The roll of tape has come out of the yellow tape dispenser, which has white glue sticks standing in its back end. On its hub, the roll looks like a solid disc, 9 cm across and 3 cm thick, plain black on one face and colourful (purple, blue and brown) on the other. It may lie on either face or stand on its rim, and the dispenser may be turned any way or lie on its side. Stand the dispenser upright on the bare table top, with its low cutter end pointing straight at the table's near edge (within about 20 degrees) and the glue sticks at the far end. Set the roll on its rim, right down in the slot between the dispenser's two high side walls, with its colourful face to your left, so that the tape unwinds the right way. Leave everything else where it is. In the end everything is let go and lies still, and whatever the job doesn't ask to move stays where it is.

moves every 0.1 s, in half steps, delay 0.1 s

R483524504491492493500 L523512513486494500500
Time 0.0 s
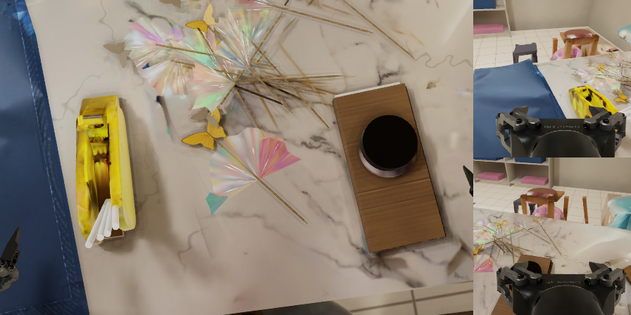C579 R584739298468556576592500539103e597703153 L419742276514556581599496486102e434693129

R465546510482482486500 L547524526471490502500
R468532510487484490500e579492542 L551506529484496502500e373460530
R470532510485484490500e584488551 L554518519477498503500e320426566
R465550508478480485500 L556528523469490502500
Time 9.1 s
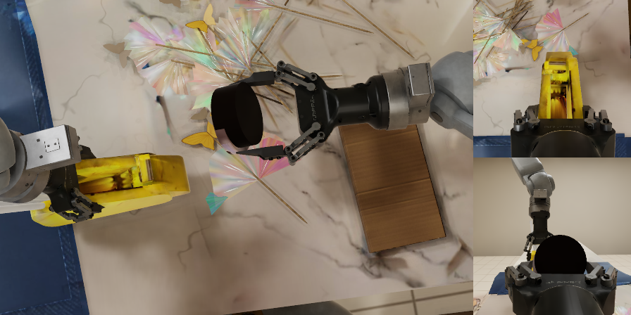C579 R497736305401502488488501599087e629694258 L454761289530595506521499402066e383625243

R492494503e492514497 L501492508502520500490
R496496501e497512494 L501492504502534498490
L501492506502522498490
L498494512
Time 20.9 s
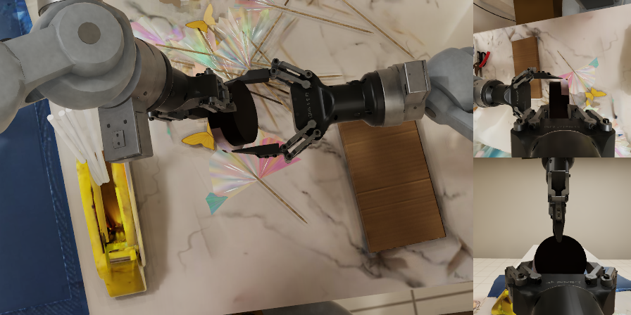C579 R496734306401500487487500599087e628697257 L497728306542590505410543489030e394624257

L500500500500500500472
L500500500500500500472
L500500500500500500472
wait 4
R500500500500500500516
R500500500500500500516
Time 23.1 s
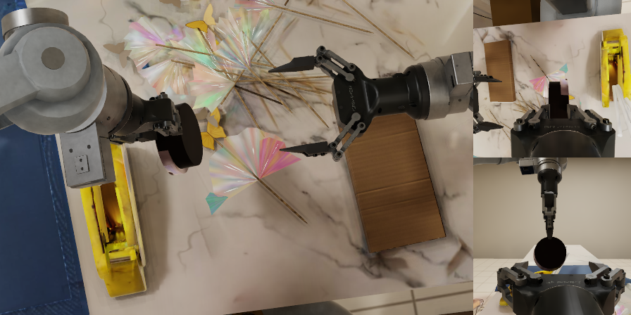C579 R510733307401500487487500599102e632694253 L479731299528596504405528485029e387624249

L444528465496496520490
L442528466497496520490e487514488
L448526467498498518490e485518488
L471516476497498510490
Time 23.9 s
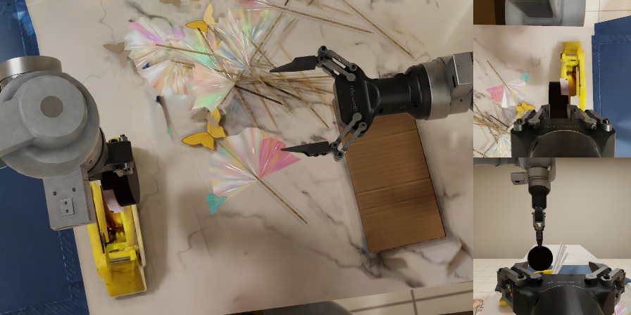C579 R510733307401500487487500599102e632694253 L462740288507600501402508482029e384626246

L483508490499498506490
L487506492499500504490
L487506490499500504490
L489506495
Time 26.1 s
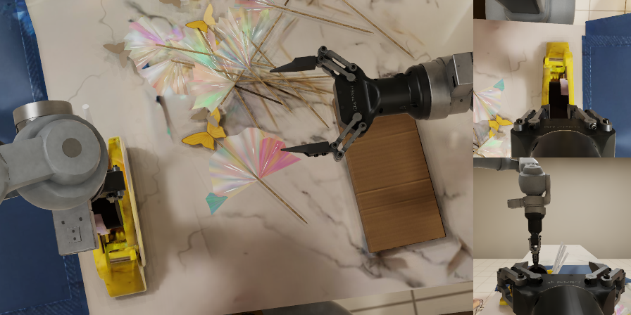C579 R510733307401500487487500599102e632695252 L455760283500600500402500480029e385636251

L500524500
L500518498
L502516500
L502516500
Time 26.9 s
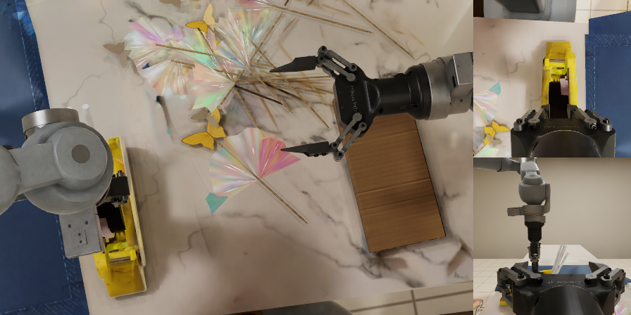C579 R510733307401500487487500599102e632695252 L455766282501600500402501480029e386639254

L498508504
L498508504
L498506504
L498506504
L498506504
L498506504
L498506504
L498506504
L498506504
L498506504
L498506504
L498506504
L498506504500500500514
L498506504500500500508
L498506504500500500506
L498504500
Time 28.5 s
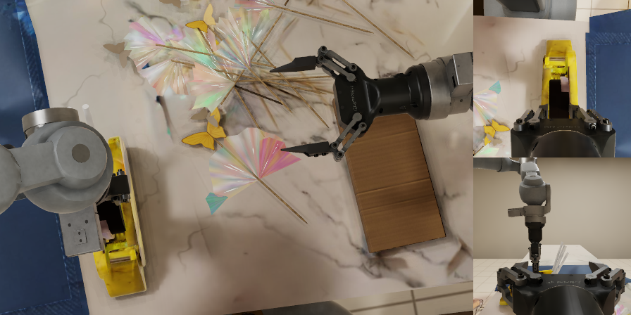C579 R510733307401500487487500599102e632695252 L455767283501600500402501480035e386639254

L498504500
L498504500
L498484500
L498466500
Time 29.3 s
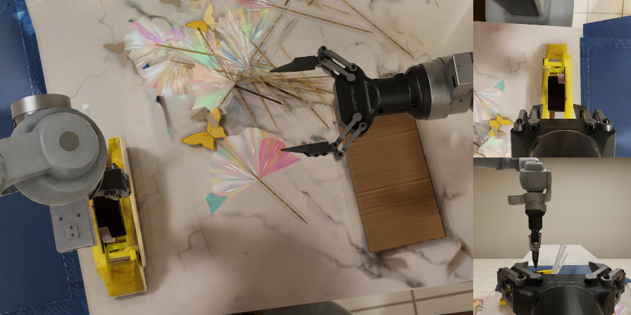C579 R510733307401500487487500599102e632695252 L455755283500600499402500480058e384634250

L506450503502500498517
L505482505502502498505
L502498496
hold
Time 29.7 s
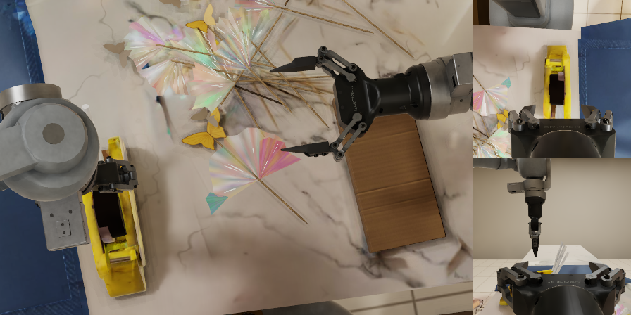C579 R510733307401500487487500599102e632695252 L455746283500600500402500480079e382632245

hold
hold
hold
hold
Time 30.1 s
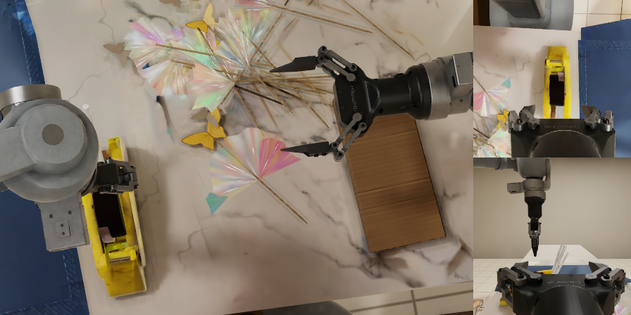C579 R510733307401500487487500599102e632695252 L455746283500600500402500481079e382633245

hold
hold
hold
hold
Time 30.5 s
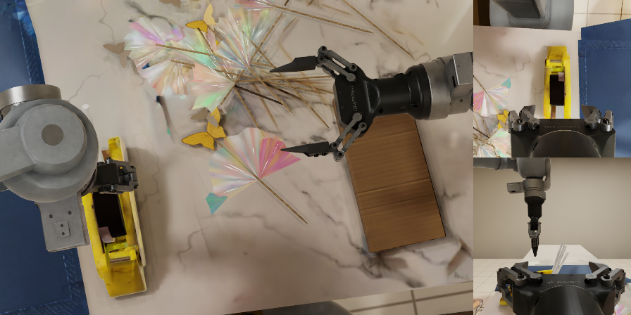C579 R510733307401500487487500599102e632695252 L455746283501600500402501481079e382632245

hold
hold
hold
hold
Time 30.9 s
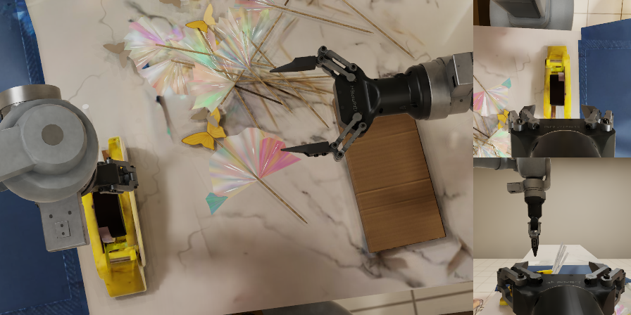C579 R510733307401500487487500599102e632695252 L455746283501600500402501481079e382632245

done
